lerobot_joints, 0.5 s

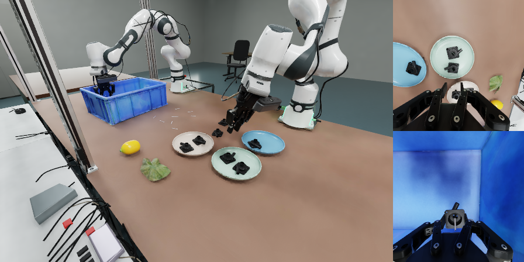R joints 34 39 -40 -103 32 130 -115, 651 -540 90, 1 0 -100, 100 8 1, 54. L joints -16 8 7 -131 -24 145 -69, 549 409 156, 10 -25 -96, 97 -18 15, 40. Camera 1082 696 479, -64 -59 -49, -67 74 0
{"right_j1.pos": 34.4, "right_j2.pos": 39.1, "right_j3.pos": -40.2, "right_j4.pos": -103.0, "right_j5.pos": 31.8, "right_j6.pos": 130.2, "right_j7.pos": -114.8, "right_grip.pos": 61, "left_j1.pos": -16.0, "left_j2.pos": 8.2, "left_j3.pos": 6.6, "left_j4.pos": -131.1, "left_j5.pos": -24.2, "left_j6.pos": 144.8, "left_j7.pos": -68.7, "left_grip.pos": 45}

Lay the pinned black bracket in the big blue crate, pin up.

{"right_j1.pos": 31.6, "right_j2.pos": 43.2, "right_j3.pos": -37.7, "right_j4.pos": -102.2, "right_j5.pos": 34.5, "right_j6.pos": 132.3, "right_j7.pos": -116.3, "right_grip.pos": 15, "left_j1.pos": -21.1, "left_j2.pos": 20.3, "left_j3.pos": 13.4, "left_j4.pos": -122.9, "left_j5.pos": -6.9, "left_j6.pos": 142.3, "left_j7.pos": -92.0, "left_grip.pos": 45}
